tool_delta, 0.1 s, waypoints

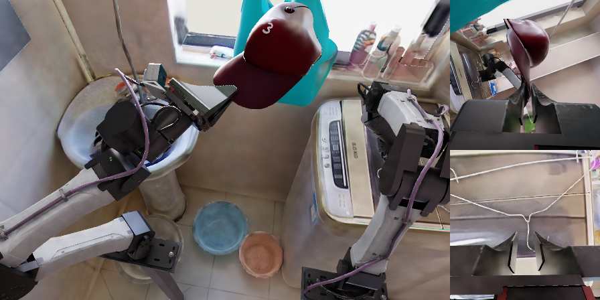R 492 668 467, 78 59 -18, -22 -1 -98, 31. L 5 370 410, 70 -32 64, -12 -93 -34, 12. Camera 1288, 0 80 59, 100 0 0

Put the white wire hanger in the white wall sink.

R499500502500500499499 L500499500500501500488
